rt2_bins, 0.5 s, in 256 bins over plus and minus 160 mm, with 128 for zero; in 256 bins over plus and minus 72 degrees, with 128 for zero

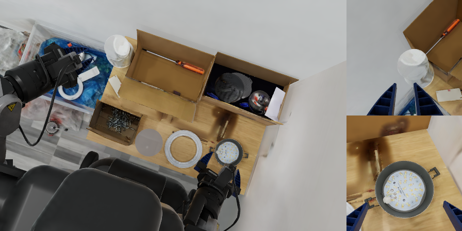R 193 -275 58, 67 -18 -72, -26 -96 0, 101. L 360 225 262, 68 -40 -62, -66 -69 -28, 23. Camera 215 -76 1199, 7 1 -100, 33 -94 1

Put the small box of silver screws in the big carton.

0 128 128 128 128 128 128 0 90 48 102 177 133 51 200
